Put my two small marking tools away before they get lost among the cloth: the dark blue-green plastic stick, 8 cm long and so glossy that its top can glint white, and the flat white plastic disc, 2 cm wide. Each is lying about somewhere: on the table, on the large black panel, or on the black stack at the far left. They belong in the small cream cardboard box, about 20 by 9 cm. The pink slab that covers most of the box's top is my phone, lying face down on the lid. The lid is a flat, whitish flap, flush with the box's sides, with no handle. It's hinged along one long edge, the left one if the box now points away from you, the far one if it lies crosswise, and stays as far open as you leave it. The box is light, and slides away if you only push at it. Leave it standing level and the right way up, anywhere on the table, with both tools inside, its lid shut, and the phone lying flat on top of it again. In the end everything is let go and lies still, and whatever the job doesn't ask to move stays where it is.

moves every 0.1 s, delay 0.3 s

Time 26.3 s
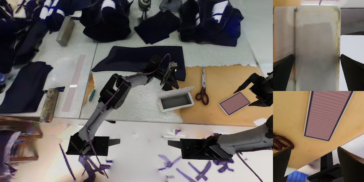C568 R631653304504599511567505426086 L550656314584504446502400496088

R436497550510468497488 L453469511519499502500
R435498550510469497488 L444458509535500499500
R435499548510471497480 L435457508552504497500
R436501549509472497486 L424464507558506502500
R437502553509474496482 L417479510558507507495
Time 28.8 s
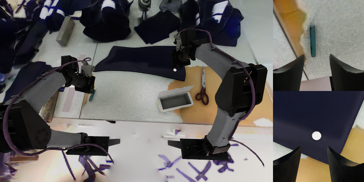C568 R557660360491590542598501518048 L419662318510596525596497473047

L494500493501498503500
L494499494501498503500
L494499495501498503500
L495497496501498503500
L497497498501498502500
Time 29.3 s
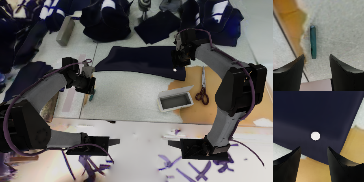C568 R557660360492590542598500518048 L419664317509597524596497473047

L498497499
hold
hold
hold
hold
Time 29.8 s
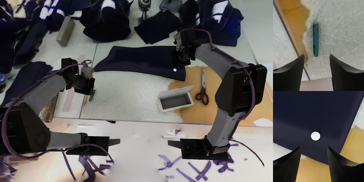C568 R557660360492590542598500518048 L418663316506597525597500474047

R500509502 L501510501
R500518505 L500520503
R501525504 L500527503
R501527502 L501531500497501499500
R501523501 L501532497495501499500
R501518502 L502529496495501499500
R501510500 L502521497496501499500
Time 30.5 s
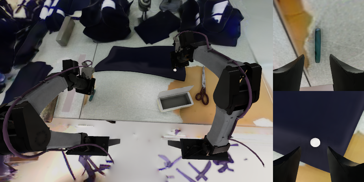C568 R557667362492590542598500518048 L417668319506596529597502475047

R501505500 L502514497497501499500
R501503500 L501510498497501499500
R501503500 L501509498497501499500
R501503499 L502509498497501499500
R501503499 L502509498497501499500
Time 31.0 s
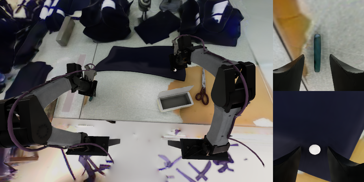C568 R556671362492590542598500518048 L417673318506596528597501475047

R501503499 L502507499
R500502499 L502504499
R500502499
R500502499
R500502499
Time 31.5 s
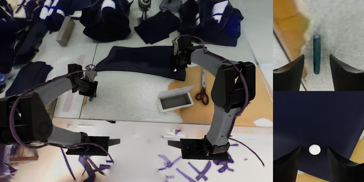C568 R556671362492590542598500519048 L417675317506597525597500475047

R500502499
R499502499
R500502499
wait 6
R500501499499500500461 L499500500500500500460
R500501499499500500461 L499500500500500500460
R500501499499500500479 L500500500500500500480
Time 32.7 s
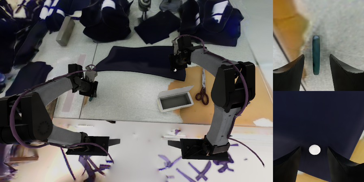C568 R556671362492590542598500519048 L418675318507597525597500475047

R500500500499500500490 L500499500500500500495
R500490502501501500490 L500500500500500500495
R499480504504501501490 L500499500500500500495
R499465501506501501490
R500451497507501501490
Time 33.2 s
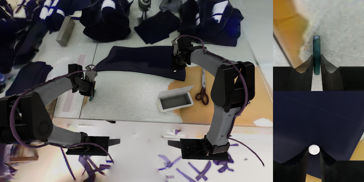C568 R556672362491590542598501519020 L418675318507596525597500474012

R502432482510501501490
R503414472513501502490
R505404460516501502490
R504406454518502502490
R504420442516501501490
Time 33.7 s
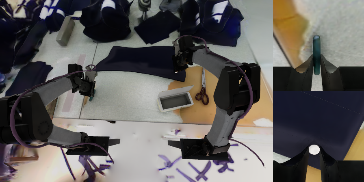C568 R558665354492592539598501519020 L418675318507596525597500474012

R505432435515501500490
R507444430514502500490
R508450428515502500490
R508463428515502500490
R509475430514502500490
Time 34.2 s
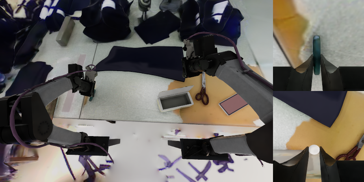C568 R560640328490586551598498522020 L418675318507596525597500474012

R508494444512503500490
R507507459511503500490
R505524480508504501490
R503533495508504502490
R502535503506504502490
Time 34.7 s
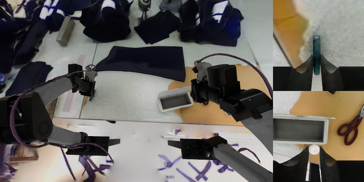C568 R562637299490581558597494525020 L418675318507597525597500474012

R501533504505504501490
R500519507506503502490
R501512506505503501490
R500500505505503502490
R500493505505503502490
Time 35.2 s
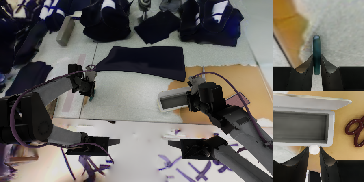C568 R563656298491579560597493524020 L418675318507597525597500474012

R500489506506503502490
R500488506506503502490
R500488506506503502490
R500489506506503502490
R500489506505503502490
R500491504504502502490
R499494503
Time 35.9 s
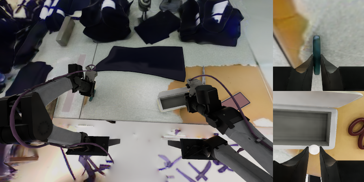C568 R563658298491579561597493523020 L418675318507597525597500474012

R499495502
R499497502
R499498501
R499498501
R499498501
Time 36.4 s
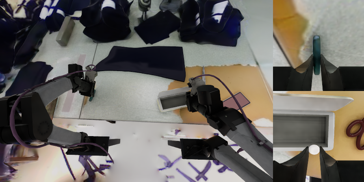C568 R563657299492577564598493521020 L418675317507597525597500474012

R499498501
R499498501
R499498501
R499498501
R499498501
R499498501
R499498501
R499498501
R500498501
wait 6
R497507504
R494513508500501500490
R495523509
R498533506496501498490
